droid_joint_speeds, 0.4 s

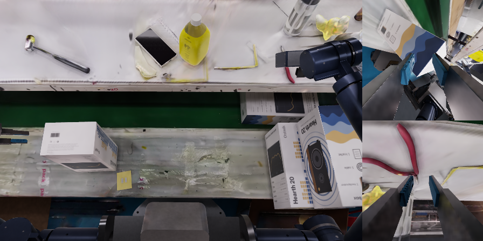R joints 49 79 113 60 150 -54 13, 573 -371 519, 51 3 -86, -6 100 0, 28. L joints 28 25 -57 -47 65 -111 148, 349 562 361, 15 -78 -60, 60 -42 69, 31. Camera 74 -10 1261, 36 0 -93, 0 -100 0

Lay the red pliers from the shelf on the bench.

[0.02, -0.01, -0.07, -0.02, 0.01, -0.03, -0.01, 0.70, 0.00, 0.00, 0.00, 0.00, 0.00, 0.00, 0.00, 0.67]
